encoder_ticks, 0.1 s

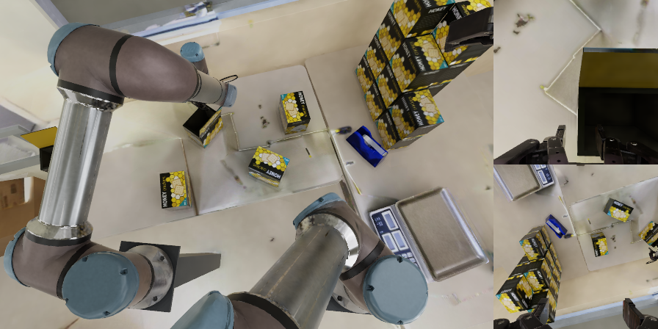R joints 44 -127 112 -93 -70 -42, 366 -357 841, 46 -1 -89, 7 100 2, 88. L joints 77 -21 83 -148 -92 -70, 673 191 140, -6 -1 -100, -80 60 4, 40. Camera 66 -21 1192, 30 4 -95, 1 -100 -3
2551,607,3317,985,1254,1572,88,2922,1804,2993,359,1003,1250,40

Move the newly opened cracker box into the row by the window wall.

2551,607,3317,985,1254,1572,88,2921,1816,2985,356,1003,1254,39
